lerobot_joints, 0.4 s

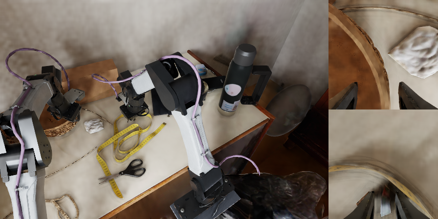R joints 5 120 74 -25 -2 -4, 443 -180 14, 33 6 -94, 16 -99 -1, 22. L joints -18 144 130 -60 4 32, 520 43 69, 23 -15 -96, -77 -64 -8, 43. Camera -137 16 712, 57 -36 -74, -52 -85 1
{"right_j1.pos": 5.1, "right_j2.pos": 120.0, "right_j3.pos": 74.0, "right_j4.pos": -24.7, "right_j5.pos": -1.6, "right_j6.pos": -3.9, "right_grip.pos": 24, "left_j1.pos": -18.1, "left_j2.pos": 144.3, "left_j3.pos": 129.8, "left_j4.pos": -60.2, "left_j5.pos": 4.1, "left_j6.pos": 32.3, "left_grip.pos": 48}

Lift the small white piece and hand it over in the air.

{"right_j1.pos": 5.1, "right_j2.pos": 120.4, "right_j3.pos": 73.4, "right_j4.pos": -23.6, "right_j5.pos": -1.5, "right_j6.pos": -3.8, "right_grip.pos": 23, "left_j1.pos": -18.1, "left_j2.pos": 144.3, "left_j3.pos": 128.8, "left_j4.pos": -60.1, "left_j5.pos": 3.9, "left_j6.pos": 31.4, "left_grip.pos": 47}
